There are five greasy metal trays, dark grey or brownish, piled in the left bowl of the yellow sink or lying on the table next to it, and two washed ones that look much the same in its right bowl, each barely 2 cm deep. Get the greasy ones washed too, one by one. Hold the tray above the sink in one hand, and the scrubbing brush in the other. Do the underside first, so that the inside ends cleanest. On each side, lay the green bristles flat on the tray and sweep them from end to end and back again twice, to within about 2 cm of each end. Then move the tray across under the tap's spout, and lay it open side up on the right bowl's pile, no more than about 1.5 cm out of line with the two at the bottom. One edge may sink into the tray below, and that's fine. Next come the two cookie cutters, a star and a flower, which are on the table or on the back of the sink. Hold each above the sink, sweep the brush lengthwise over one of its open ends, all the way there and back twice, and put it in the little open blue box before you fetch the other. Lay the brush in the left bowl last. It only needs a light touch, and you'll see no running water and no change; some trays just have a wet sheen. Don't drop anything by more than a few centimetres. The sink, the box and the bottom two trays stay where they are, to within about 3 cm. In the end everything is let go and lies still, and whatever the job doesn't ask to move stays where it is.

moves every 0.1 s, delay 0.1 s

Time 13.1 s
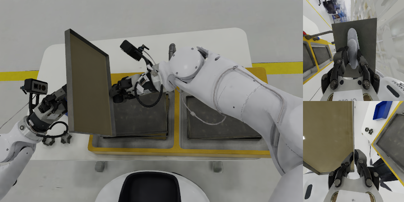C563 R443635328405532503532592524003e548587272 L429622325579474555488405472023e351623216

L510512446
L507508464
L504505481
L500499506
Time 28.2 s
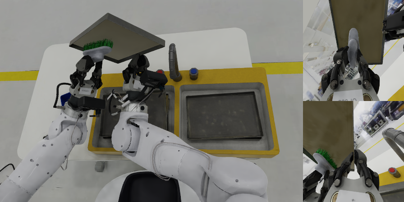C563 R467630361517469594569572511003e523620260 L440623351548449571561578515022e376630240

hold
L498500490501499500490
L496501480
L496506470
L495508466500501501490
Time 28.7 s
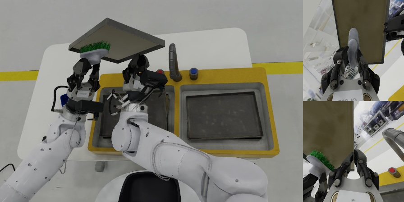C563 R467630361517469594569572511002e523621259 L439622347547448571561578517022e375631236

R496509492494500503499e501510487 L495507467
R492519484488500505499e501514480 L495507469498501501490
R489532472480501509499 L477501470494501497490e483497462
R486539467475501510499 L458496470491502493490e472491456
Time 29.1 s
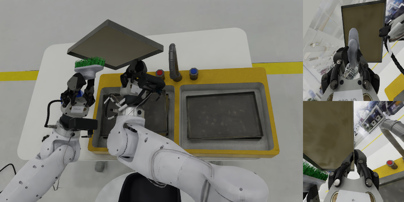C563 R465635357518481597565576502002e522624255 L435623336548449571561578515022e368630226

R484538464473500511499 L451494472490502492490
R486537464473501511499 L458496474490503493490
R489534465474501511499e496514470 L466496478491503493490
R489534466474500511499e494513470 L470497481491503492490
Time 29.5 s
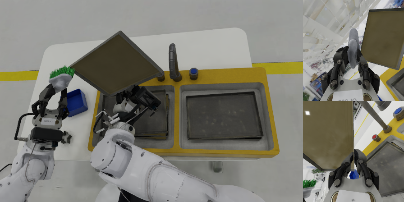C563 R459652345519521596553580472002e522629246 L416620328543454577571571503022e356625212

R492532466473500512499 L475497484490503492490
R494530467473500511499 L477498486490503492490
R498525470474500510499 L481499488491502492490
R500523471474499510499 L484500490491502492490
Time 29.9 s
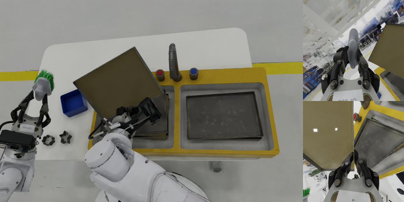C563 R456669331511562577540568439002e521633235 L403617323540460582580560490022e348618203

R504519473474499511499 L488500492491503491490
R506518474474499510499 L488500493491503491490
R516514480474503508499e508497507 L491500495491503491490
R522511485473506507499e520490525 L492500496491503491490
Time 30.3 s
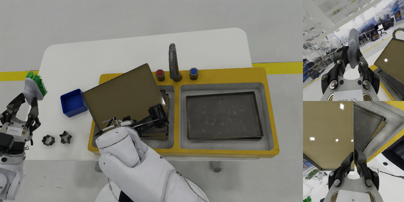C563 R458679319498588548531546417002e523632234 L397616322538466586586546480022e345614199

R540502500475509501499 L494500497492503490490
R552497510476513497499 L495501497492503490490
R561493516479515496499e551451562 L497502498492503491490
R572492519481515493499e556439560 L497502499492503491490
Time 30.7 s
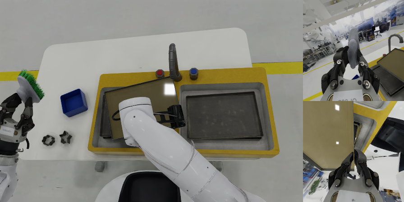C563 R472682316498599512516512402002e533624246 L394615322537471588591531472022e343612197

R583494519488512492499 L498501499492503490490
R578497511493509494499 L498501499492504490490
R573504498496506497499 L499501499492504490490
R572506495499505499499e546471481 L499502500493504490490
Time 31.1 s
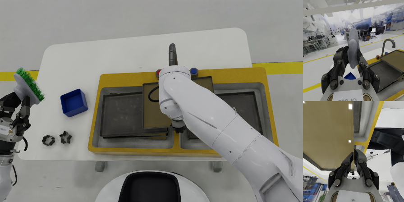C563 R500681319506600499505499400002e550610254 L393615323537475589593515466022e342610196

R573508491500505499499e545467479 L500502499493504490490
R576507491500504498499 L499502500493504490490
R558526493500503499499 L499501500493505490490
R541547494499503499499 L499502500493505490490
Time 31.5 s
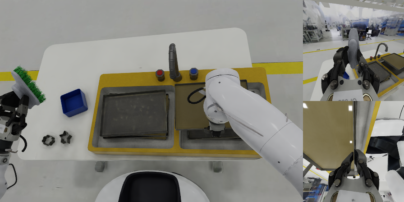C563 R529687317506600500499500400002e564601246 L391615324540479589591495459022e341609196

R519544492498502500499e496505501 L499502500493505490490
R504529494e496500507 L499502499493505489490
R500511500 L499502499496503494490
R502503501 L500502498
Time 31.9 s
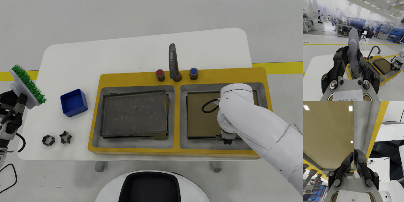C563 R534699314506600498497498400002e564602244 L391615325542481589587480455022e340608196

L501503498
L501503498
L502503499
L502503499
L501503499
L501503498
L502503498
L502503498
L501503498
L501503498
L502503498
L502503499
L501503499
L501503498
L501503498
L501503498
L501503499
L501503499
L501502499
L501502499
L501502499
L501502499
L501502499
R499504500 L501502499
R499509501 L501502499
R500508500
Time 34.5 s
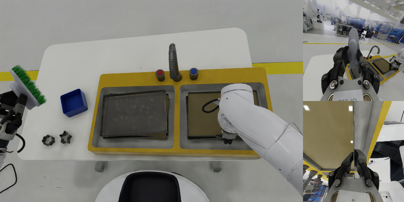C563 R534701315506600499497499400002e564602245 L391615324543482589587480454022e339607196

R500505498e500494507
R500503499499500499527e501493506
R503500500499499499527
R502500500500500499520
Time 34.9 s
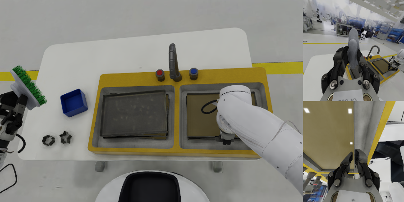C563 R534702315506600498497498400024e563601247 L391616324543482589587480454022e339607196

R501501498500500500505
R501501498
R501502498
R501502498
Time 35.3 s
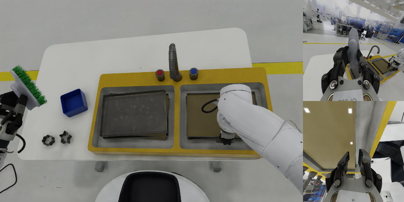C563 R534702315506600498497499400028e564600247 L391616324543482589587480454022e339607196

R500487497 L499500500497502495490
R498472496 L498500501495504491490
R493451500 L497499502494505490490
R489439500 L496499502494505490490
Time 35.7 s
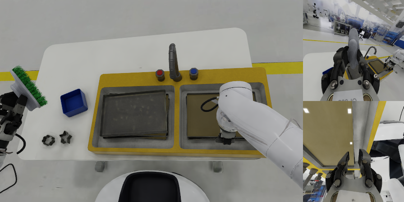C563 R532692313506600497497497400028e565598247 L390616324545483588581467452022e338607196

R467455504501498500500 L496498501494506490490
R448477505502497499500 L496499501494506490490
R430495503500496501500e474507533 L496499501494506491490
R427501503500495501500e467507536 L496499501494507490490
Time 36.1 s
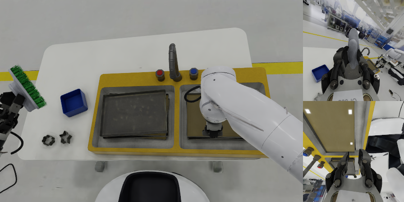C563 R518680315507600498498498400028e564596251 L389616325550484585572452449022e336605197

R432503504500495499500 L496498501494507490490
R430504503500496500500 L496499502494507491490
R429505501 L496498501494507491490
R429505500e451504530 L496498501494507490490
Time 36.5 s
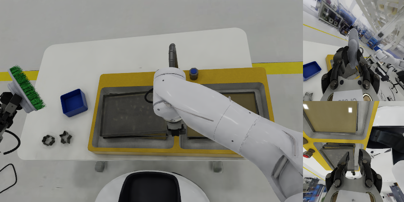C563 R491681318507600499502498400028e549600264 L388616325556484581558437448022e333602200

R430506500500498500500e447500529 L497498501494508490490
R432505501500497499500 L497499501494508491490
R443505499 L497500500494508491490
R454504497 L498500500494509491490
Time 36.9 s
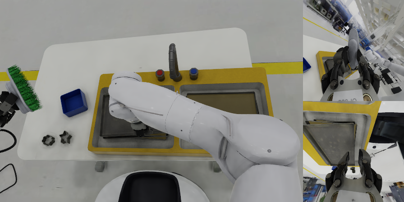C563 R461683319507600498504498400028e529601275 L386616325563482576539423449022e329598205

R477503498e480491510 L498500500493509491490
R492502499e494487509 L498499501493509491490
R503500503 L499499500494509491490
R502500501 L499499500494509491490e497499511
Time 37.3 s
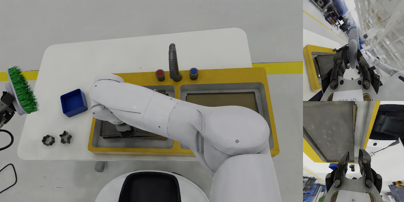C563 R455684319507600498504498400028e522599278 L386616325568481570523415454022e326595209

L499499500493510491490e499502510
R501502498e501489506 L498498501494509490490
R501501498e501486507 L498498501494509491490
R502500502 L499499501494510492490
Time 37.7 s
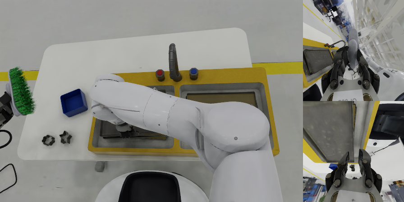C563 R455684319506600498504497400028e522597279 L385617325574477563505408461022e326595214

L500498501494510492490e506512507
L500498501493510491490e509518504
Re501494503 L498496502497505494490
Re501494503 L498497503
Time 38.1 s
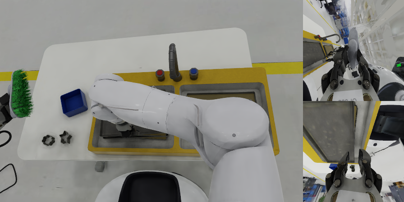C563 R455684319507600498504498400028e521595280 L386617324580475555489405471022e327598217

R502500501 L499498501
L500498501
L500498501
L500498500
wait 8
R498505500
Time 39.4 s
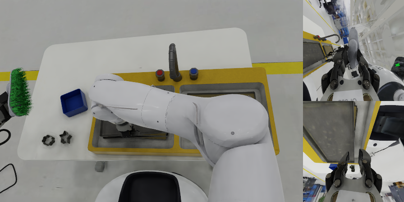C563 R456684319507600498504498400028e521594281 L385617325580474554489405471022e327599217

R496510499
R494518498
R492523498
R494526498
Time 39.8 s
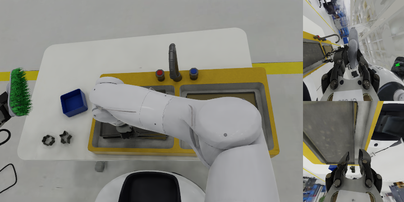C563 R454689319507600498504498400028e519596280 L385617325580474554489405471022e327599217

R496526498
R498520498
R499514498
R499508499
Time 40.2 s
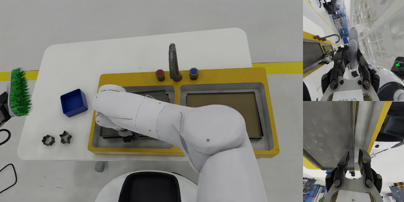C563 R453698319507600498504498400028e514600279 L385617325580474554489405471022e327599217

R499506499
R499503500500500500472
R499501499500500500472
R499500500500500500484
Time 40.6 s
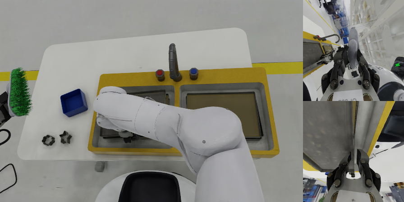C563 R453699319507600498504498400009e513600278 L385617325580474554489405471022e327599217

hold
hold
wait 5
R500486499501499501499
R501471499
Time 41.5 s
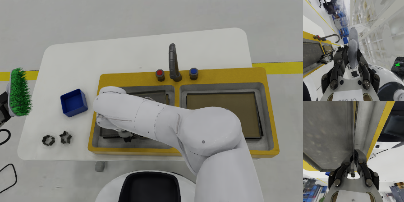C563 R453698318507600498504498400002e516599279 L385617325580474554489405471022e328599217

R502455503506493505499
R504447505510487509499 Le507510494
R507457503513483513499 Le508512493
R510470503515481514499
